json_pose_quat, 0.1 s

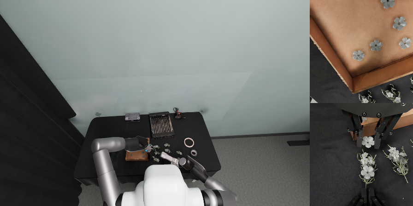R 325 -25 15, 30 68 -67, 91 -41 0, 3. L 354 40 60, -11 -24 -97, 90 -43 0, 19. Camera -63 29 1277, 65 -1 -76, -3 -100 -1
{"right": {"position": [0.325, -0.025, 0.015], "rotation": [0.222, -0.767, -0.497, -0.339], "gripper": 0.003}, "left": {"position": [0.354, 0.040, 0.060], "rotation": [0.072, 0.839, 0.528, -0.111], "gripper": 0.019}}

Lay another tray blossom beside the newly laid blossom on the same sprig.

{"right": {"gripper": 0.000}, "left": {"position": [0.346, 0.022, 0.042], "rotation": [0.071, 0.840, 0.527, -0.111], "gripper": 0.012}}
